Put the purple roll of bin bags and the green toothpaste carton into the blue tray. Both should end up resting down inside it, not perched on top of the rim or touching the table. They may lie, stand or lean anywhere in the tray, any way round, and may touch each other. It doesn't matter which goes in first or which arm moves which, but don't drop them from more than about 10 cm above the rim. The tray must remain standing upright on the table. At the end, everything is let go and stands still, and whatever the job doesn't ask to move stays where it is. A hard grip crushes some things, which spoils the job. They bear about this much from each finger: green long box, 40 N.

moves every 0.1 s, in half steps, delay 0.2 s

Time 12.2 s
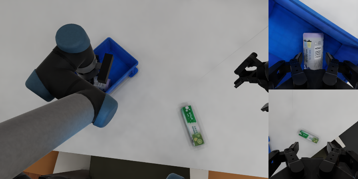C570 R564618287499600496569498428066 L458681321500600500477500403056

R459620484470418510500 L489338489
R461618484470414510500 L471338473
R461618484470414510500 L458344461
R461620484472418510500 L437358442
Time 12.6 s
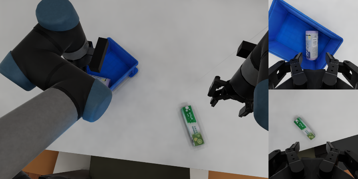C570 R557639284499598479594494466065 L456656319500600500477500403056

R461622484472424510500 L429366432
R471594486481448506500 L425380427
R479566491486466503500 L429388432
R490528498496488502500 L446418449
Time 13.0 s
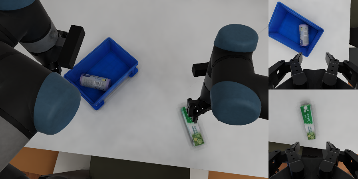C570 R550660280508593463599498516065 L446631309500600500477500403056

R496514500498494501500 L464442465
L483474485
L493486494
hold
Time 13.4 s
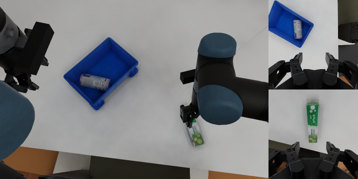C570 R548665280510591460597500525065 L437617300500600500477500403056

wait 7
R499514498
R499528498
R499562498
R499584498500498500500
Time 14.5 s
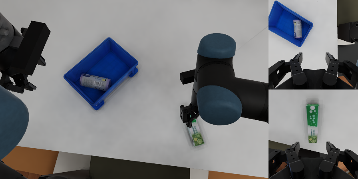C570 R548667280510591461597500525065 L436616300500600500477500403056

R499584498
R500566500
R500544500
R500536500
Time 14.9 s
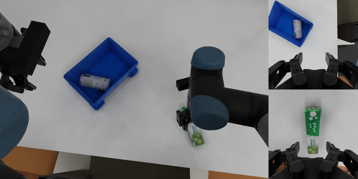C570 R548680279511591461597500526065 L436616300500600500477500403056

R500520500
R500508500
hold
hold
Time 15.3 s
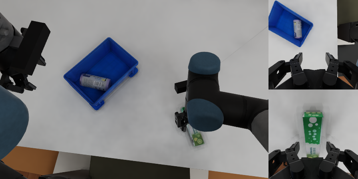C570 R548686279511591461597500526065 L436616300500600500477500403056

hold
R500504500500500500463
R502508499500500500463
R500506500500500500464
R500502500500500500480
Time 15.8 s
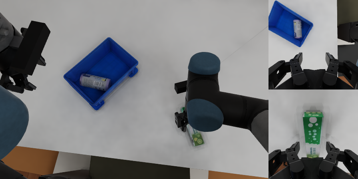C570 R548686279511591461597500526056 L436616300500600500477500403056

R500500500500500500495
hold
hold
R501484502
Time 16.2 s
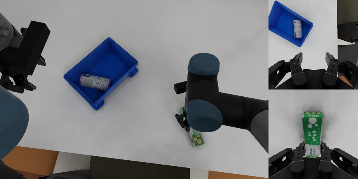C570 R548687279511591461596500526031 L436616300500600500477500403056

R501468502
R494426507500512500490
R488396512500522500490
R461376531502544499490
R438378545502556499490
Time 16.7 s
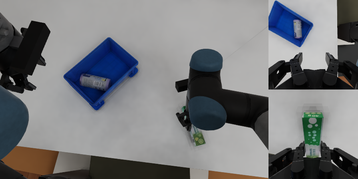C570 R547679279510591460597500523031 L436616300500600500477500403056

R405408569502570499490
R390434580500574500490
R375474591500582500490
R373490589500584500490
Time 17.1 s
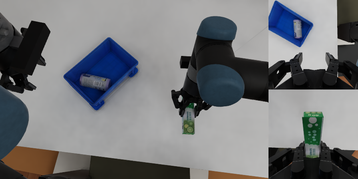C570 R535660288495591459599500488031 L436616300500600500477500403056

R369506591500586500490
R371506592500586500490
R372508594500586500490
R372508594500584500490
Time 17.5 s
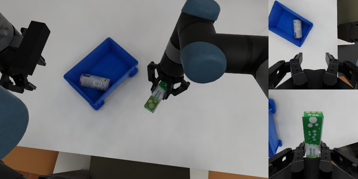C570 R513658304476591467580499440031 L436616300500600500477500403056

R372508594500578500490
R371506592500574500490
R380506586500564500490
R388506581500554500490
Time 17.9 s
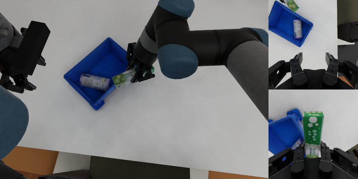C570 R490660321463591483540499408031 L436616300500600500477500403056

R420506559500536500490
R445504540501522502490
R475502519501508502490
R489500509
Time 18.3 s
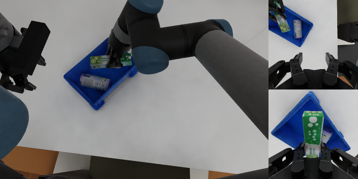C570 R472661333460591495510499401031 L436616300500600500477500403056

hold
hold
hold
hold
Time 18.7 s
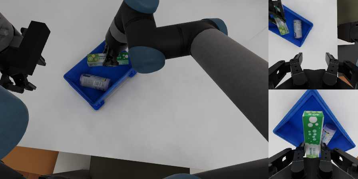C570 R470661335459591497508500400031 L436616300500600500477500403056

R495518504
R492536506
R492574506
R494598502
R499600498
R499582498
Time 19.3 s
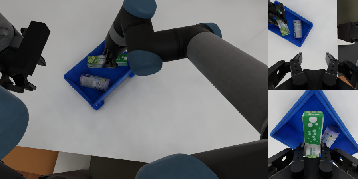C570 R469669336459591497508500400031 L436616300500600500477500403056

R501556497
R499546498
R501526497499500498514
R499516498499500498513
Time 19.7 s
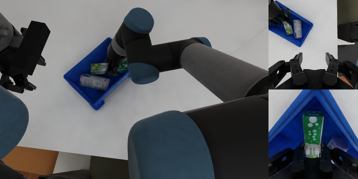C570 R469682336459591497508500400031 L436616300500600500477500403056

R502506499500500500513
R500504500
hold
hold
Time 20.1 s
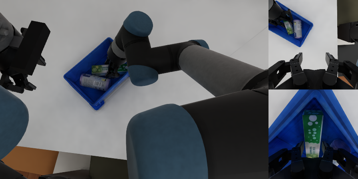C570 R469685336459591497508500400044 L436616300500600500477500403056

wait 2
R500484500
R500466500
R500416500
R500378500
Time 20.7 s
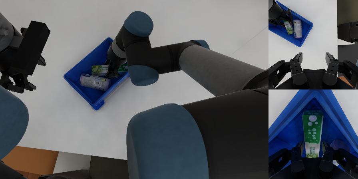C570 R469684336459591497508500400044 L436616300500600500477500403056

R501348502
R501348502
R501384502
R501418502
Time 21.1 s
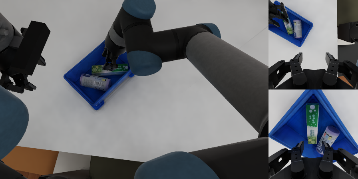C570 R469664336459591496508499400044 L436616300500600500477500403056

R500462500
R500478500
R500492500
R500492500
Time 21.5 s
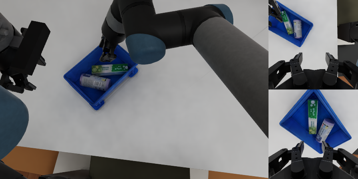C570 R469651336459591496508500400044 L436616300500600500477500403056

R500494500
R500496500
hold
hold
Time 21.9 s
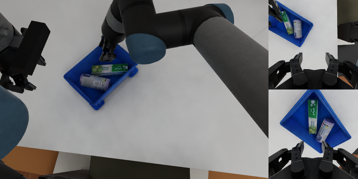C570 R469651336459591497508500400044 L436616300500600500477500403056

hold
hold
hold
hold
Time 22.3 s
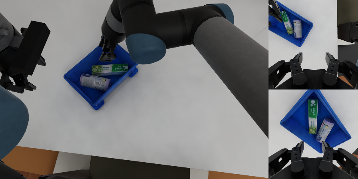C570 R469651336459591497508500400044 L436616300500600500477500403056

hold
hold
hold
hold
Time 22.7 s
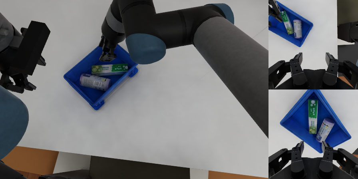C570 R469651336459591497508500400044 L436616300500600500477500403056

hold
hold
hold
hold
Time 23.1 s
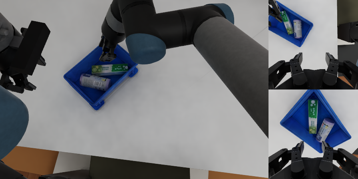C570 R469651336459591497508500400044 L436616300500600500477500403056

done
